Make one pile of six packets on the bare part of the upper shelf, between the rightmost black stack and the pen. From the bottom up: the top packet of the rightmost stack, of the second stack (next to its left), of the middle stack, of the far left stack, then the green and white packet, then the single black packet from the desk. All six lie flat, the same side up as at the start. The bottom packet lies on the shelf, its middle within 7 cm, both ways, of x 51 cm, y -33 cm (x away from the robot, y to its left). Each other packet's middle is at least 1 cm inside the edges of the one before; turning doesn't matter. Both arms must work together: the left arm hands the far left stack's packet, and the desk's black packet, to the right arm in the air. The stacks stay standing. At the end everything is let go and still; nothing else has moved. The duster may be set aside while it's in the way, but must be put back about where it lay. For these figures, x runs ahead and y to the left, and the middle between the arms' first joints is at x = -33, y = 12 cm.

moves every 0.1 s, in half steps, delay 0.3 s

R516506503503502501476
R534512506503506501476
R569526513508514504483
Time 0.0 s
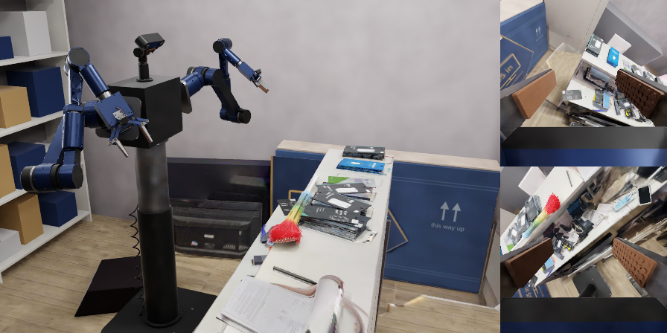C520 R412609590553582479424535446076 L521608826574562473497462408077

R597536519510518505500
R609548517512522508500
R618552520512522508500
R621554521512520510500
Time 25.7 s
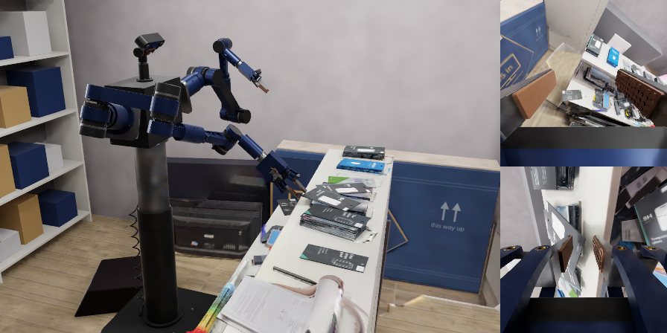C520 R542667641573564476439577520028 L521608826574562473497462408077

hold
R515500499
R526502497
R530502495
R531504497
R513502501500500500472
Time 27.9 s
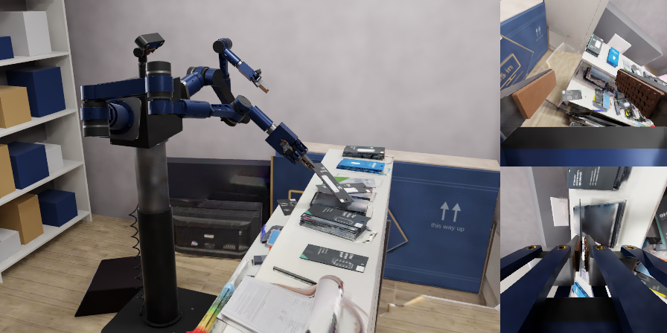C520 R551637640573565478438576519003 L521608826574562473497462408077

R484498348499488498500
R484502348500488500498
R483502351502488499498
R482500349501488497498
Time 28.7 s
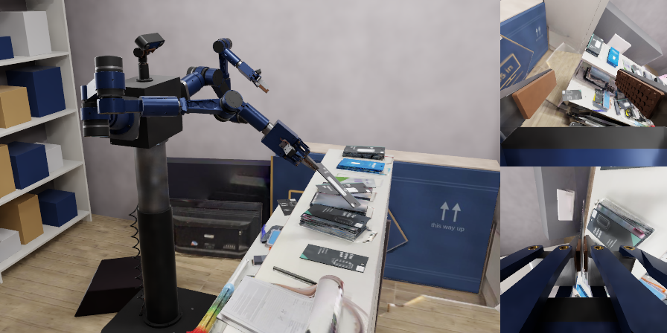C520 R547625591578563493438578506002 L521608826574562473497462408077

R482502355501490497498
R483504357502490499498
R488544393502492499498
R493580430504496499498
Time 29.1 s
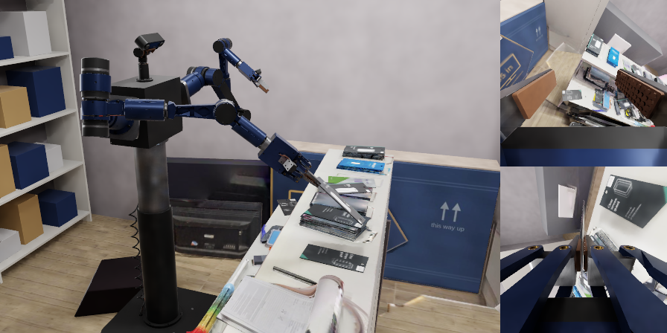C520 R543625561578562502438578498002 L521608826574562473497462408077

R491598471
R490594491
R474588499
R461580498
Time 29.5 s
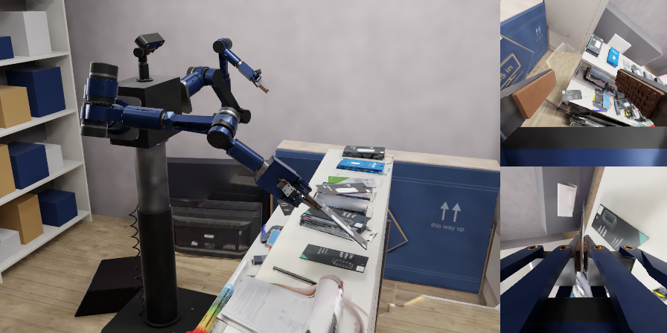C520 R541636541579561506439579495002 L521608826574562473497462408077

R463574497
R471570496
R478566498500500500494
R482562498500500500493
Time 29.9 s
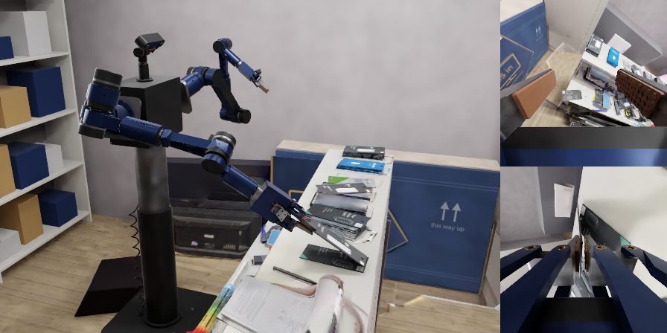C520 R537652540579560506440580496006 L521608826574562473497462408077

R487552499501500502491
R489544500501500502490
R496522501500500500512
R501502502500500500511
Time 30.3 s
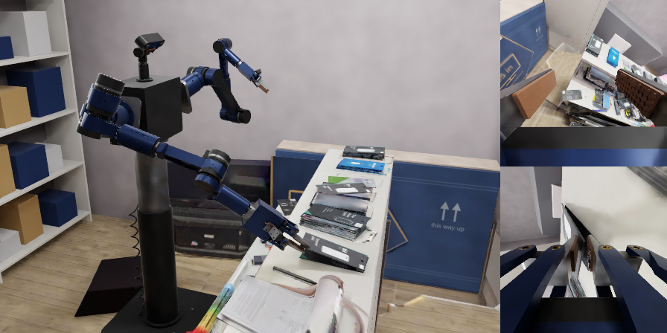C520 R532664538580560506440580496012 L521608826574562473497462408077

R501498502500500500509
hold
hold
hold
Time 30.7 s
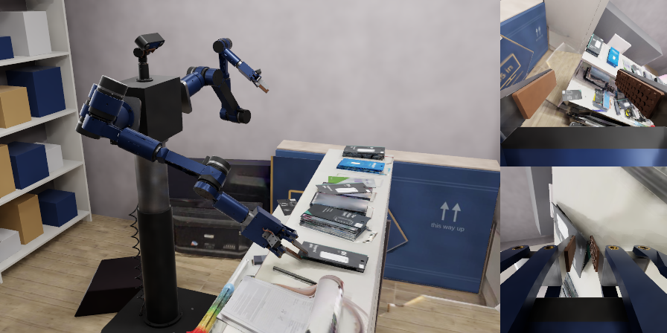C520 R531669539579561506439579495021 L521608826574562473497462408077

hold
R484494497 L516506492496498501460
R471490498 L530512484493494503460
R456462497 L552528479490488508463
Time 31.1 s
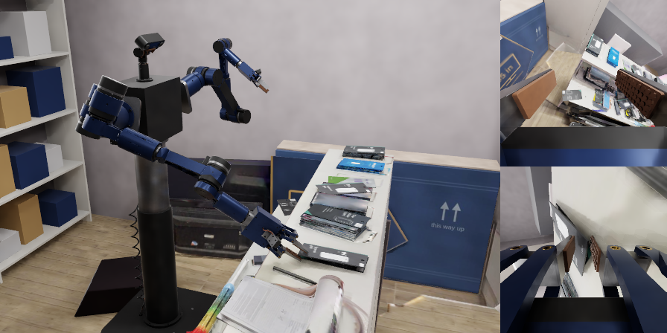C520 R531669539579561506439579495022 L521608826574562473497462408077

R470468499 L544526481492490507483
R466456496498498501500 L556544479492488512500
R464428530500496500500 L597544455481482511500
R472406555499494498500 L610568451481478518500
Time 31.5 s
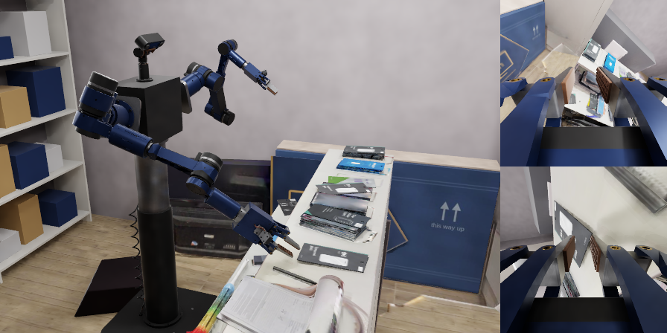C520 R525665540579562507439579496022 L529609821575560472503455411029

R510442590499494498500 L608570447483480517500
R545480614499494498500 L611560442480482514500
R557498630497492499500 L614556438477482513500
R557500630499494498500 L615554438477480513500
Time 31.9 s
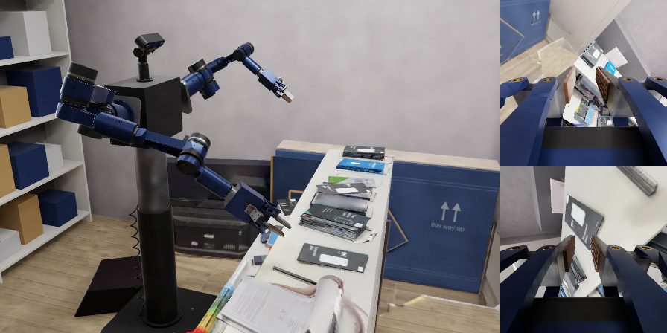C520 R520652548578561509439579495022 L550617812575561473519442421029

R556500633499492498500 L615552438479480512500
R555500629497492499500 L615552436479482512500
R557500630497492499500 L615552436476480511500
R558502632497492499500 L615550436474480512500
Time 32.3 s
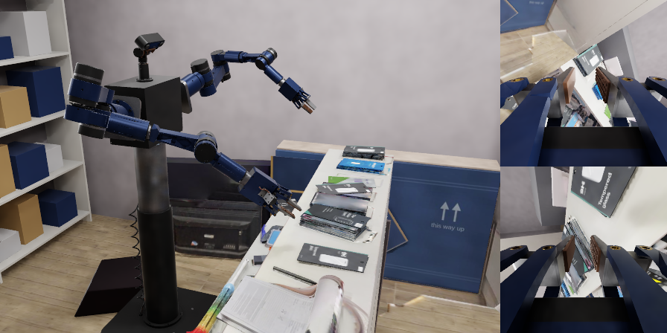C520 R531651573579561511439579493022 L575627800574563474537431438029

R557502630499492498500 L615550436476480511500
R557500630499492498500 L615550438476480511500
R557500630500494500500 L602558443480484510500
R556500633500494500500 L589566452482486509500
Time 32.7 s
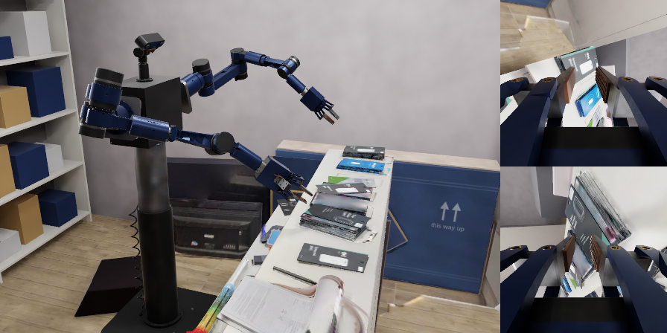C520 R543650600579560514441580490022 L601637788573563474551425459029

R557500635499494498500 L554572467491492505500
R556500633499494498500 L530576482
R556502633500492500500 L516562492
R556500633500492500500 L510548498
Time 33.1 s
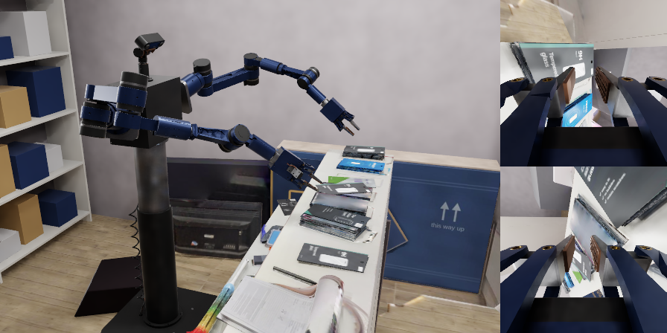C520 R555651627578560517441580488022 L621649778572564473559423476029

R554514621 L506526498
R549530608499496498500 L501508497
R535552566
R522566530
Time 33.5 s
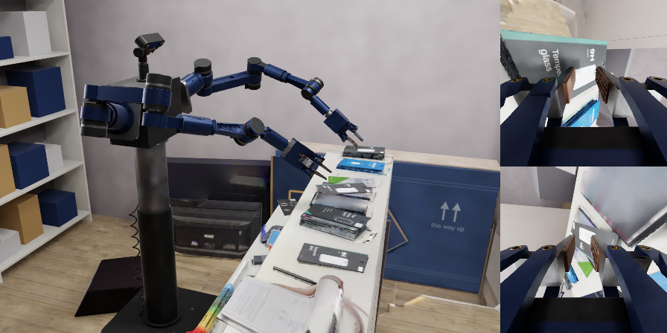C520 R566650650578559520442580486022 L625659776572564474560423477029

R512560510
R508546504
R503524503
R503508501
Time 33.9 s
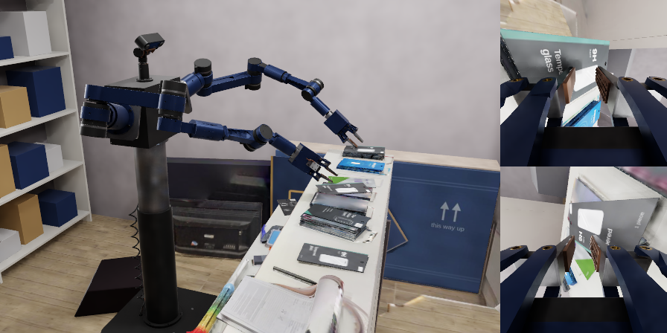C520 R575660663578559520443581485022 L625661776572565474560424477029

hold
hold
hold
hold
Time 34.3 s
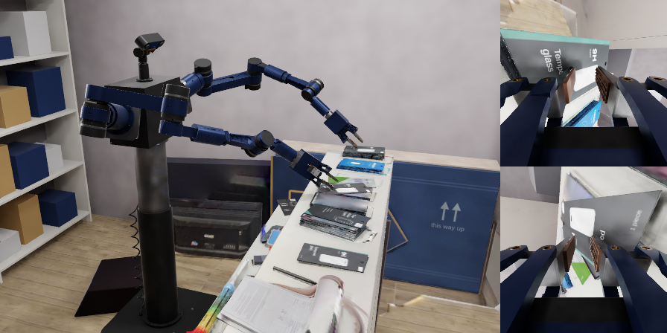C520 R576665664578559520443581485022 L625661776572565474560424477029

R498502501
R499504498
R500504500
R500504500
R500506500
R500500500
R500500500
hold
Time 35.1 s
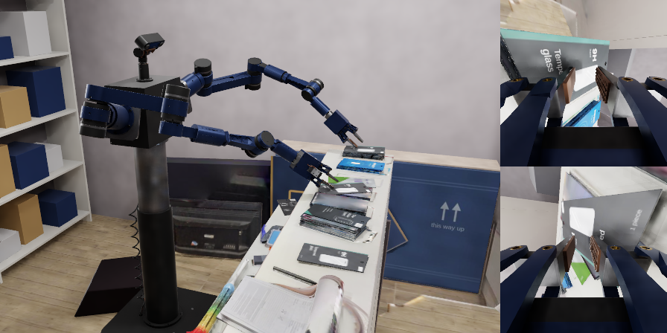C520 R576665664578558521444581484022 L625661776572565474560424477029

hold
L500502500
L500504500
L500504500
L500504500
L500506500
L500506500
L500504500
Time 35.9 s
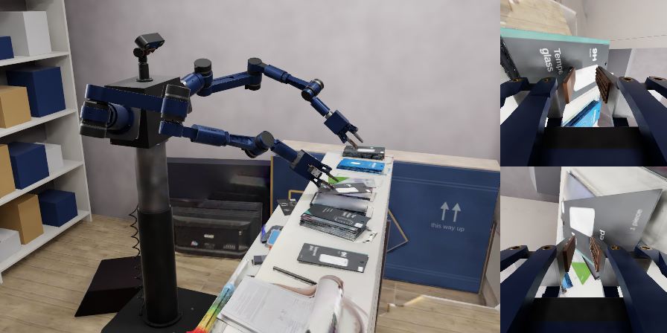C520 R576665664579558521444581485022 L625661776572565474560424477029

L500504500
L500500500
L500500500
hold
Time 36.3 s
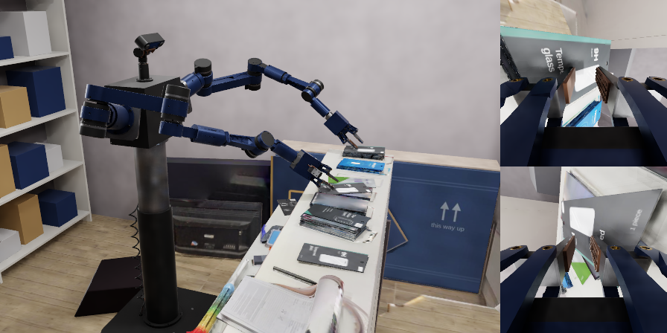C520 R576665664579558521444581485022 L625662776572564474560423477029

hold
R500502500 L500502500
R500504500 L500504500
R487502505 L489504506
R474502510 L478502510
R466502511 L471500515
R464502511 L468500518
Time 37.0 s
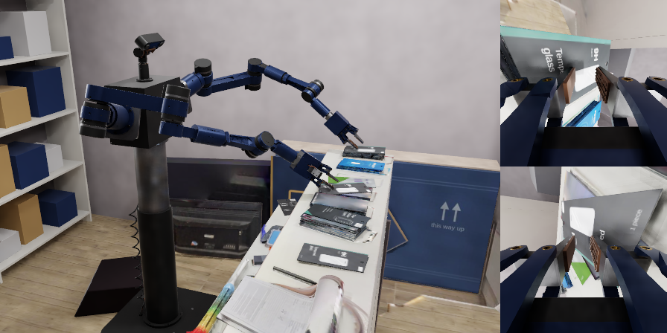C520 R576665665579558521444581485022 L625662776572564473560423477029

R466502513 L466502519
R469502509 L468500516
R476488505500502500500 L471500515
R479476501500506500500 L473500514
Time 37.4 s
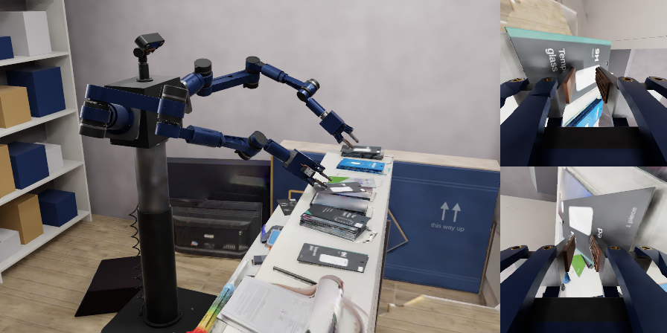C520 R569665667579558521444581485022 L619662779572564473560423478029

R455480493500512500500 L475488514
R426492485500516500500 L476476511
R429506482500514500500 L451482518
R442518483500512500500 L425492528
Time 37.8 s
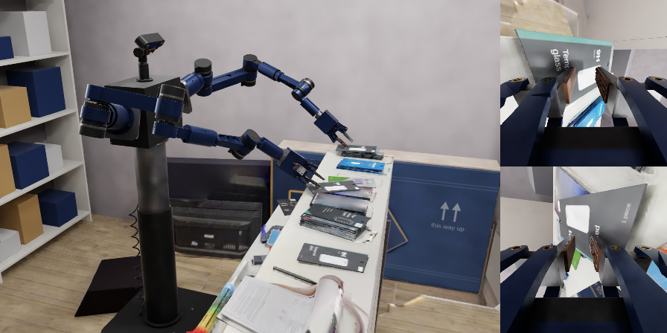C520 R562665669579559518442581487022 L613662781572564474560423477029

R475528490 L435510526
R500532500 L452526520
R504520500 L480536510
R501506502 L501536502
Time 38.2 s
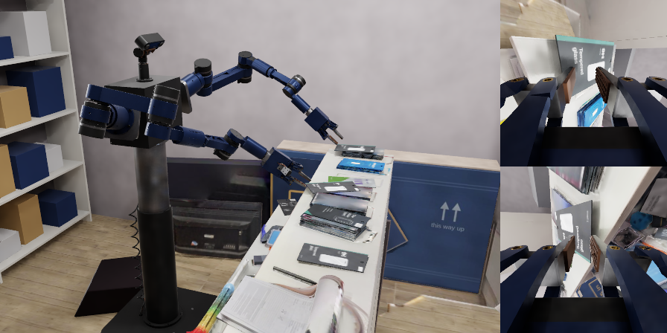C520 R549666666580559510442581493022 L601660785572564473560423477029

L504522499
L500508500
hold
hold
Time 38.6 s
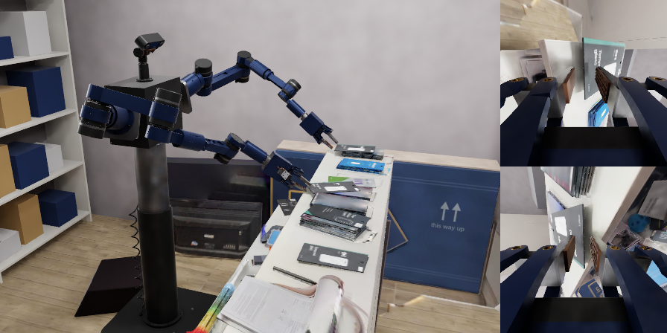C520 R550669664580559509442581493022 L598666787572564474560423477029

hold
R510502503 L519502495
R517502506 L539502490
R520502508 L542502486
R520504508 L539504485
R508504504500500500478 L516504492498500501471
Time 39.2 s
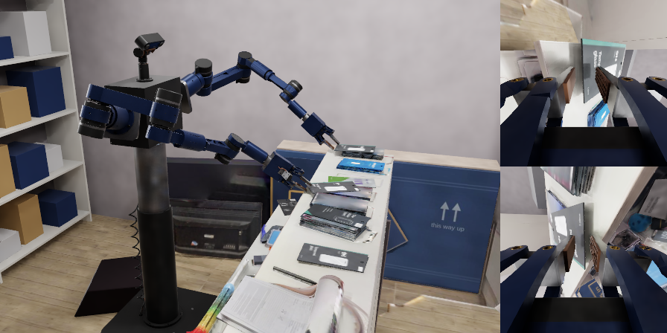C520 R551669665580559509442581493022 L601667787572564474560423477029

R496502501500500500478 L496502500498500501471
R496500500500500500488 L494500500500500500482
R498500501500498500492 L498500501500500500484
R500502500500500500492 L500500500500500500485
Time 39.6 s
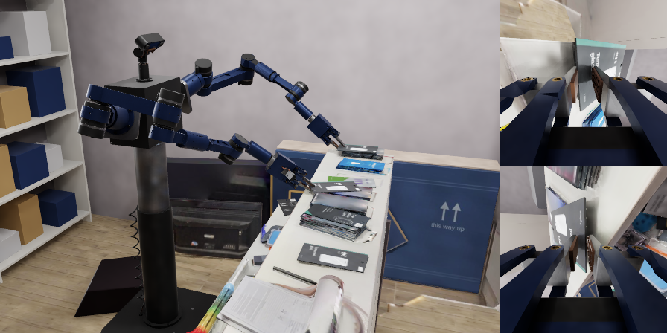C520 R554669666580559509442581493013 L607668785572564474560423477018

R499502498500500500492 L501500502500500500485
hold
hold
hold
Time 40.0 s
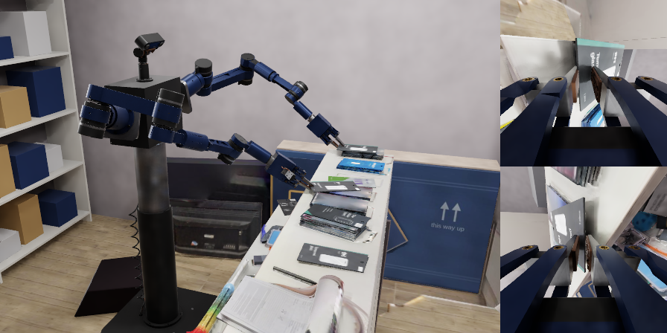C520 R554669667581558510442581493009 L606667784572564473560423478017

hold
R502482499 L502484499
R504464500 L504468499
R511424502 L507430497
R516390503 L511400496500500500486
R518366502499500498494 L519376493500498500488
R520358501499500498495 L521366492500498500491
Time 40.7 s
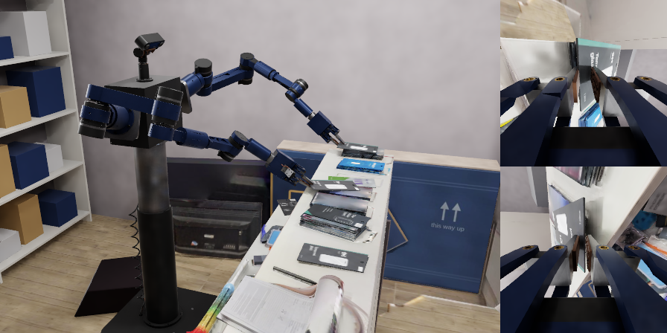C520 R554665667580559511441581493008 L606662785572564473560424477014

R508370471501504497500 L496376467494504500494
R495386442502508499500 L473390446490508502500
R491434395500512500500 L449436414489514504500
R485476369500516500500 L433470388486516507500
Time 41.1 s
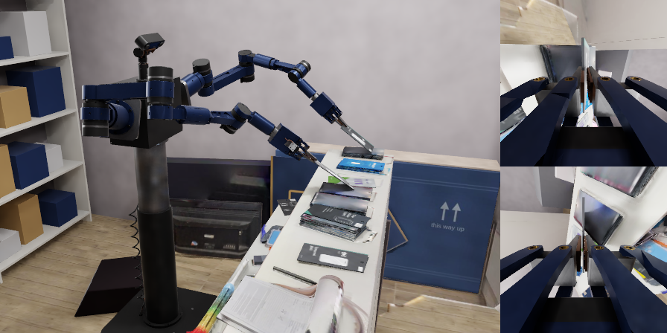C520 R556639667580559510441581493002 L608638783571565474561424477003

R482496355500518500498 L426488382486518509500
R482496355500516500498 L425488381486518507499
R481498353501516502499 L424490381484518508499
R481496353501518502499 L424490383485520510499
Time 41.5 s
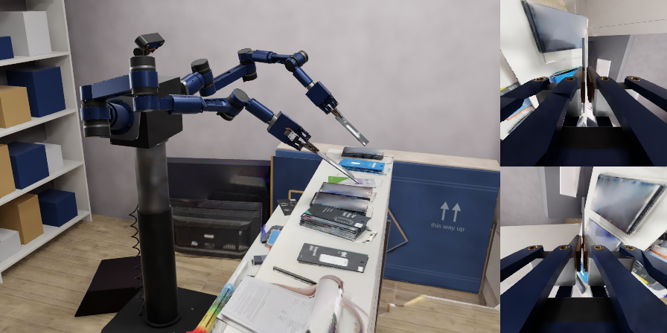C520 R554627644581559503441581499002 L597627765565566461562425478002

R480496356500518500499 L424490383486518509499
R481498358500516500499 L425490381486518507499
R480498356501516502499 L423490379486520507499
R480496356501518502499 L422492384485518510499
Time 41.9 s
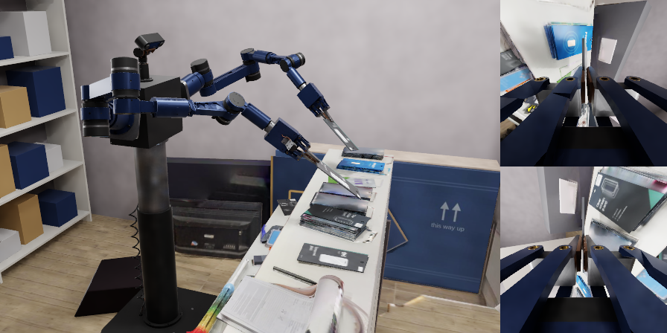C520 R550627614580560493440580506002 L582625740554564446565427478002

R481496358500518500499 L424490383485518510499
R481498358500516500499 L424492381486518507499
R480498356501516502499 L429492390488516507499
R480498356501518502499 L432492397488516507499
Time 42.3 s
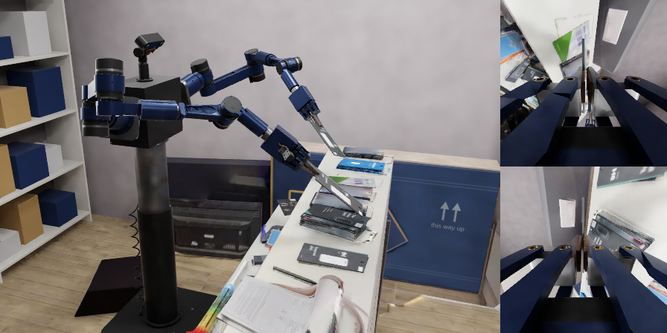C520 R546627585578561484441579513002 L565623714542560432566429477002

R483530385500514500499 L452494428491512505499
R487564413500510500499 L469500456495508504499
R490588455501506502499 L486500480
R491596488 L495500493
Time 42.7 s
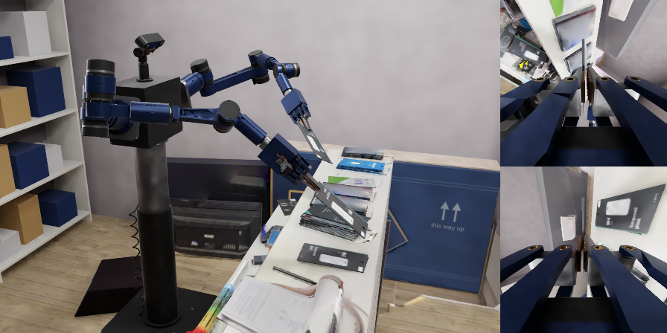C520 R543627556575561475442579520002 L551620692530555422567430476002

R479590508
R466580511
R466574511
R471572509
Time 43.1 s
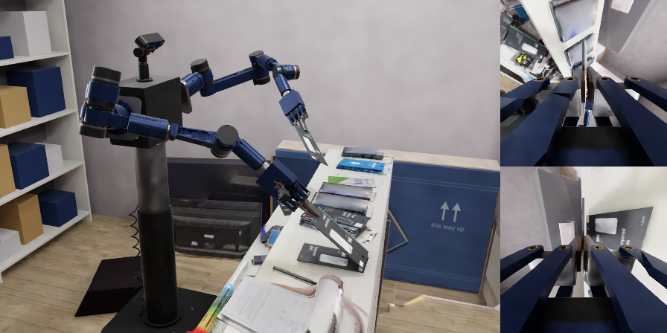C520 R540644547574561473443579523002 L549620688528554421567430476002

R479566506
R484560504
R488550502
R490544502
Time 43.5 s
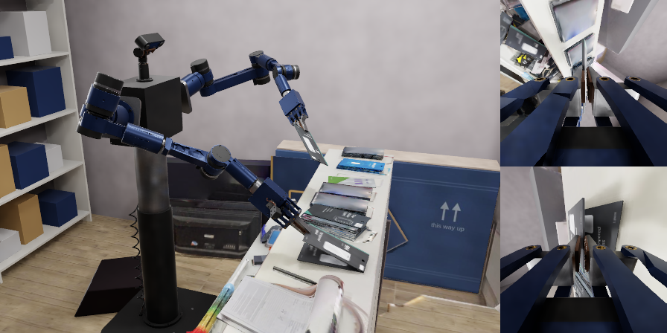C520 R535658550575561473443579522005 L549620688528554421567430476002

R496520501498500501514
R500502500498500501511
R502496499500500500509
hold
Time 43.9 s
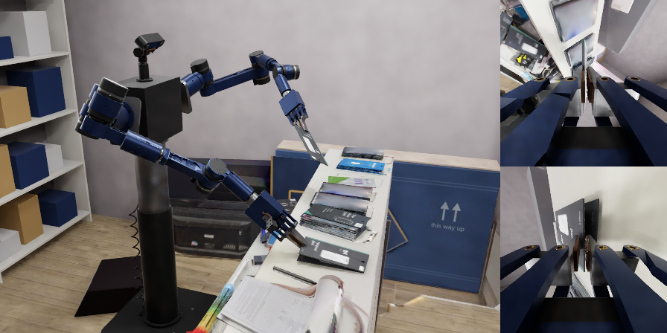C520 R533668550574561473443579521007 L549620688528554421567430476002

hold
hold
R487496505
R473492512
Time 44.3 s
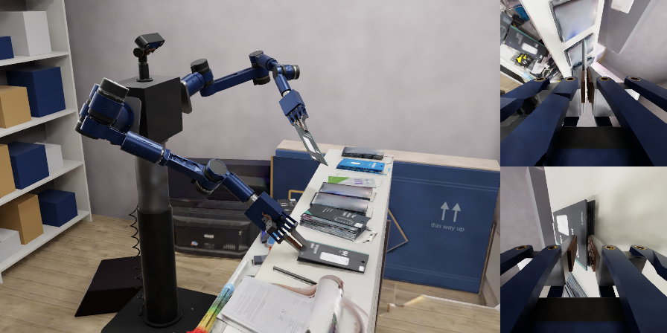C520 R532668550574562473442579522016 L549620688528554421567430476002

R458464520504496499500
R452440525508490499500
R454414543514484497500
R461398562519482495500
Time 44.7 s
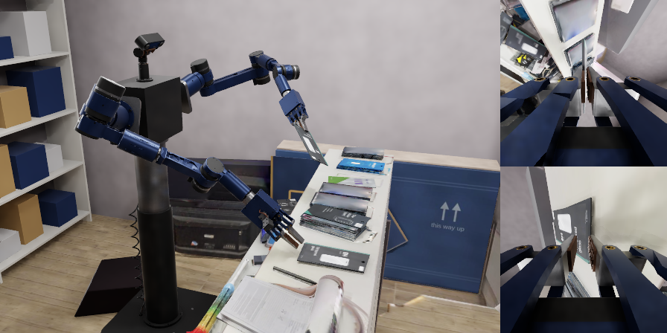C520 R529667553574562474442579522016 L549620688528554421567430476002

R489418590519482495514
R516440616519482495514
R527456631518478497510
R529458630518478497500
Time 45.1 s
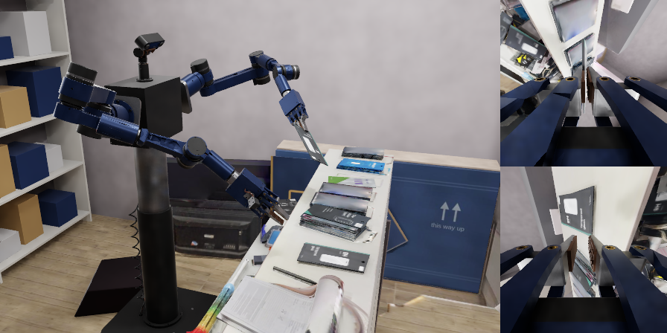C520 R520651564577563489440577523018 L549620688528554421567430476002

R530460632518480497500
R530460632518480497500
R530462632518480496500
R530462632518480496500
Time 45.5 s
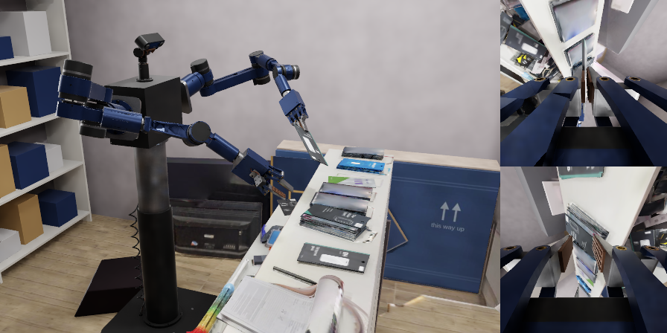C520 R525641590579561510439575524029 L549620688528554421567430476002

R528464633518478497500
R528462633520478497500
R528462633520480497500
R528462633518480497500
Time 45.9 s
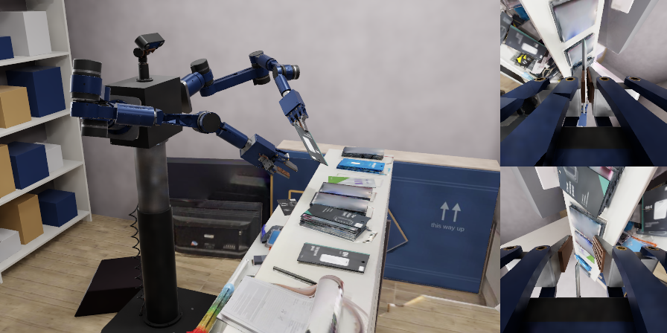C520 R531634618576557530436573524029 L549620688528554421567430476002

R527464624516480498500
R524466615515482499500
R517476581510488498500
R511486552508492499500
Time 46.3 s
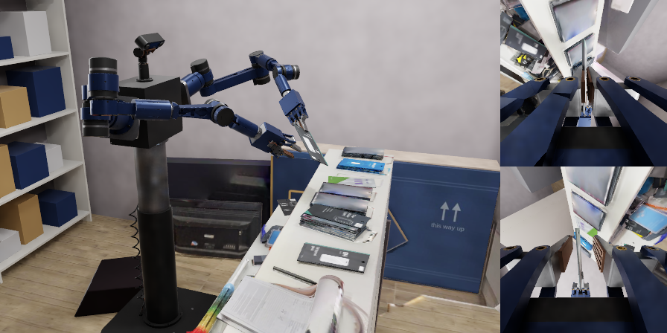C520 R537626645572550549434571524029 L549620688528554421567430476002

R505496524
R502498506
hold
hold
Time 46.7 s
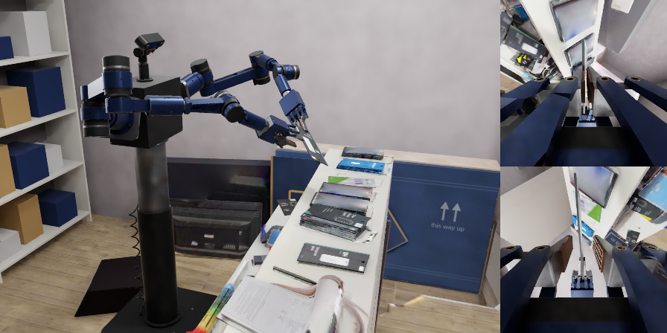C520 R540622660568546558433570524029 L549620688528554421567430476002

R507504506
R516510513
R528516524
R537522531
R529520527
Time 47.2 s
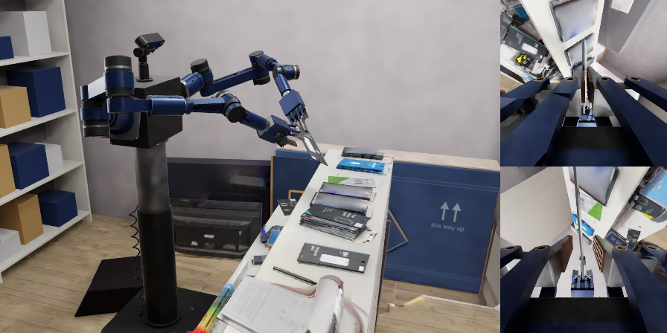C520 R541622662568545558433570524029 L549620688528554421567430476002

R521516522
R511508511498500501471
R502504506498500501471
R500500500500500500482
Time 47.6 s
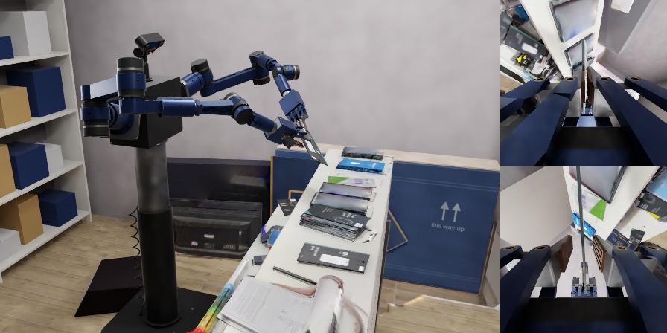C520 R548625667568545558433570524029 L549620688528554421567430476002

hold
hold
hold
hold
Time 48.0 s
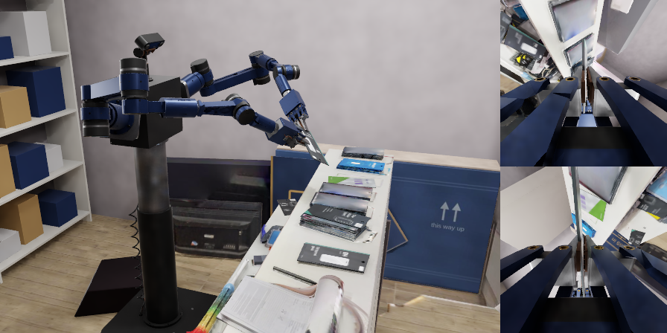C520 R548626668568546558432570524002 L549620688528554421567430476002

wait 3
R500500500500500500507 L499500503500500500525
L500498504500500500525
L496488517500500500520
L491480527
R499502481497502499500 L518494536507490495509
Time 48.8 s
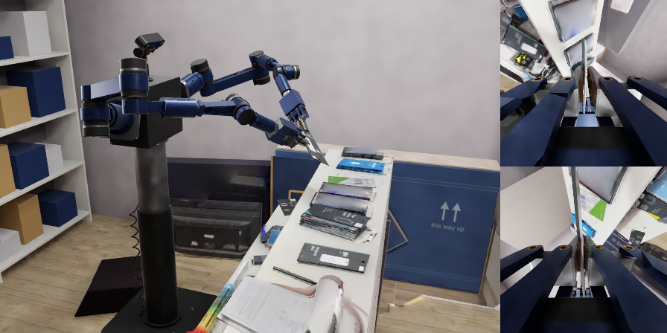C520 R548626668568546558432570524002 L549620688528554421567430476014

R501506461494506500500 L544512539514482493509
R502510418490514502500 L576544514520476486507
R502514384485518501500 L599574491524470485500
R502518363482520503500 L601584479528470483500
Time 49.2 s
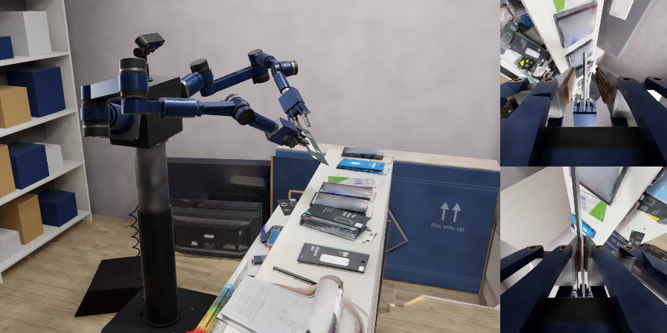C520 R549626666568546557433570524002 L551619694532557424567430476031

R501518354480522503500 L601584479528470483500
R502516352479522501500 L600584477526472484500
R502518352479522501500 L599586478527470486500
R500520353480522503500 L583590482524476489500
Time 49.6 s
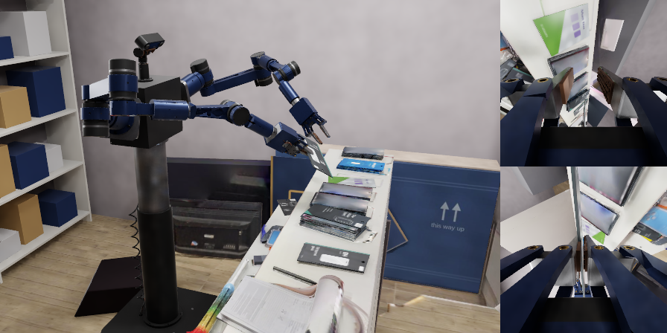C520 R549629641574553541435572525002 L572633694555564445564426478034

R500518353480524503500 L563590481518482491500
R500518353482524503500 L542582486509490495500
R499520353480522503500 L519576487
R500520351480522503500 L513560495
